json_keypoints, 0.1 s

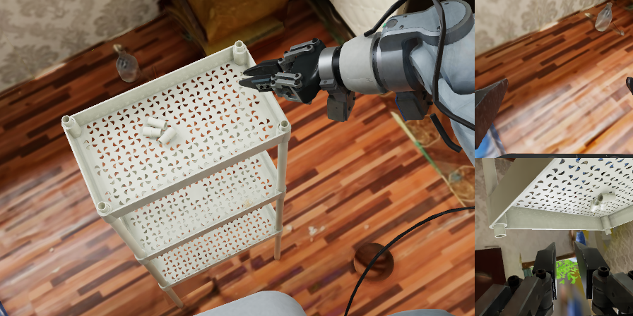R 425 -128 872, 47 72 -51, -76 62 18, 19. L 658 450 382, 74 -32 -59, -37 -93 3, 101. Camera -2 -5 1658, 37 -8 -92, -32 -95 -5
{"right": {"points": [369.2, -214.2, 933.9, 439.8, -139.7, 868.8, 410.4, -115.6, 875.9]}, "left": {"points": [568.4, 488.1, 453.1, 635.1, 393.9, 384.1, 680.3, 506.6, 380.8]}}

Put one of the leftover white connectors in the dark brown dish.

{"right": {"points": [386.9, -197.1, 929.8, 463.1, -123.6, 870.2, 437.2, -97.7, 881.2]}}
